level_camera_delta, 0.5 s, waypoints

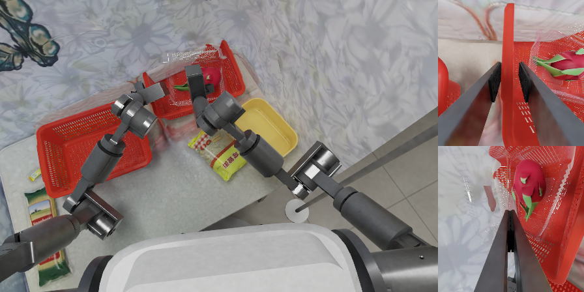R -86 825 547, -18 58 79, 13 81 -57, 0. L -239 899 533, 2 82 57, 91 -25 32, 24. Camera 997, 0 93 36, 100 0 0

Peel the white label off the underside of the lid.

R503500503500500501500 L500500500500500500476
